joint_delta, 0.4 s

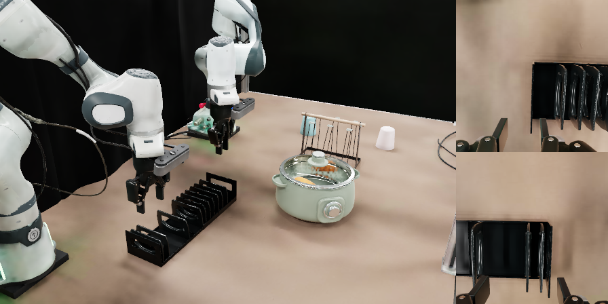R joints 35 -26 7 -166 5 139 38, 246 -314 161, -2 0 -100, -4 -100 0, 72. L joints -20 11 -43 -126 12 134 -69, 262 54 178, 0 0 -100, -3 -100 0, 36. Camera 873 -1074 761, -42 80 -42, 89 46 0

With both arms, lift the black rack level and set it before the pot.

R492474495478490504494499 L489520507502521512480501
